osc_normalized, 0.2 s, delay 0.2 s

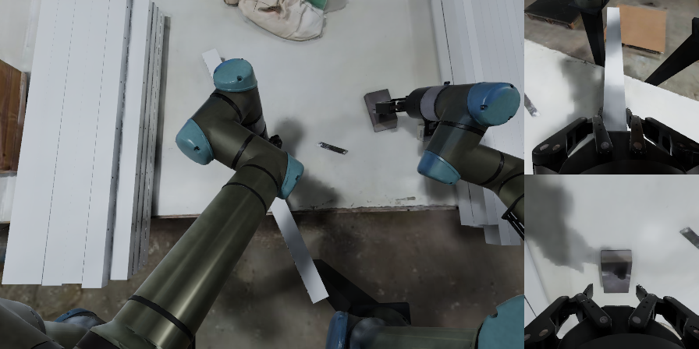R 649 -361 61, 41 7 -91, -18 98 0, 87. L 476 22 44, -40 -16 -90, -37 93 0, 47. Camera 354 37 758, 14 -2 -99, -3 -100 2

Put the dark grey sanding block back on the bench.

[0.001, -0.012, 0.027, 0.000, 0.000, 0.000, -1.00, 0.000, -0.002, 0.037, 0.000, 0.000, 0.000, 0.85]
